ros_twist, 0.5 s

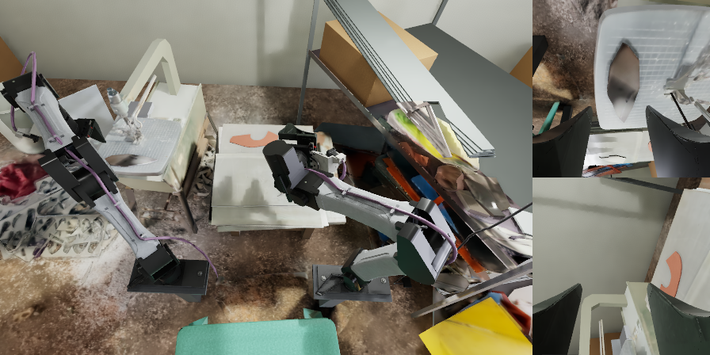R 341 -71 243, 93 -30 -20, -27 -19 -95, 70. L 317 509 181, 6 3 -100, 100 3 7, 56. Camera -173 2 879, 51 0 -86, 3 -100 2

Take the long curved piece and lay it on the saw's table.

right_twist: {linear: {x: 0.000, y: 0.000, z: 0.000}, angular: {x: 0.00, y: 0.00, z: 0.00}}
right_gripper: {position: 0.071}
left_twist: {linear: {x: 0.001, y: -0.001, z: 0.000}, angular: {x: -0.01, y: 0.00, z: 0.00}}
left_gripper: {position: 0.057}
